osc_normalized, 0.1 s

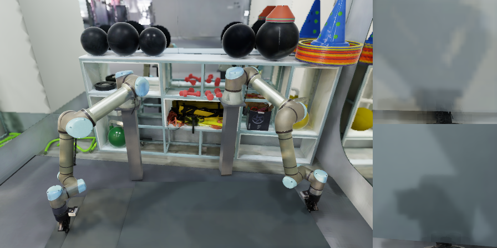R -474 -822 -861, -1 0 -100, 100 0 -1, 0. L -504 731 -851, -5 0 -100, -100 -1 5, 0. Camera -1486 89 349, 89 -8 -45, -9 -100 0

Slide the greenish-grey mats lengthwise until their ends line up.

[0.000, 0.000, 0.000, 0.000, 0.000, 0.000, 1.00, -0.003, -0.036, -0.003, 0.000, 0.000, 0.000, 1.00]
